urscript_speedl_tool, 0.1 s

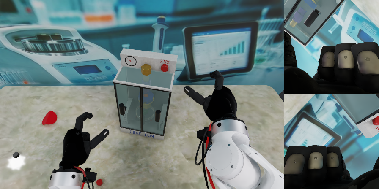R 187 402 407, -55 24 80, -82 0 -57, 91, tips -72 -70 207, -72 -187 207, -15 -109 143, -2 -110 132, 8 -111 124. L -146 497 331, 71 0 70, -70 0 71, 68, tips -46 88 211, -47 176 211, -10 112 139, 3 112 130, 13 114 120. Camera 715, 0 72 70, 100 0 0

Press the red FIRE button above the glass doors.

halt
